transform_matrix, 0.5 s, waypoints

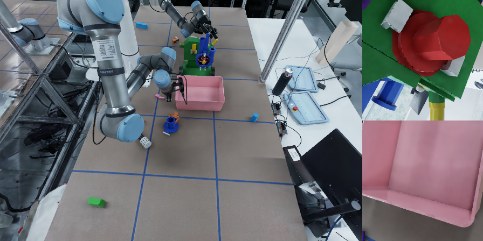R 301 -323 143, 3 49 -87, 18 -86 -48, 46. L 578 84 289, 42 -87 -25, 76 49 -43, 44. Camera 420 -1132 1012, -3 57 -82, 100 5 0
right matrix: 0.983 0.183 0.031 0.301 0.144 -0.859 0.491 -0.323 0.117 -0.478 -0.871 0.143; gripper: 0.046
left matrix: -0.498 0.757 0.423 0.578 0.012 0.494 -0.870 0.084 -0.867 -0.428 -0.255 0.289; gripper: 0.044

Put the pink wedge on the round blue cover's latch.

right matrix: 0.979 0.003 -0.206 0.201 0.019 -0.997 0.078 -0.244 -0.205 -0.080 -0.976 0.089; gripper: 0.045
left gripper: 0.045
